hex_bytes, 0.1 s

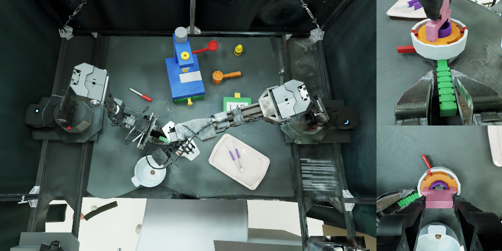R -11 902 183, 0 100 3, 66 2 -75, 38. L -71 967 207, 90 25 -37, -38 0 -92, 16. Camera 983, 1 96 27, 100 -1 0

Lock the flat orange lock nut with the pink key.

8008078007FD8028BFFFF800800800800800800FFF
